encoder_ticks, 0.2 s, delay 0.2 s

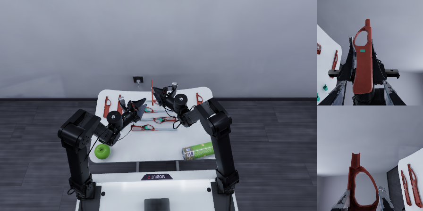R joints 28 126 57 69 -18 90, 468 -2 176, 70 71 -4, -5 0 -100, 36. L joints -27 114 33 80 18 -90, 384 46 188, 71 -71 -3, 5 0 100, 47. Camera -96 -13 996, 50 -1 -87, -4 -100 -1
2365,3482,2696,2830,1843,3073,36,1736,3351,2423,2964,2249,1027,47

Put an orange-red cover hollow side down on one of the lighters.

2365,3482,2696,2832,1843,3074,25,1721,3383,2478,2942,2234,1027,46
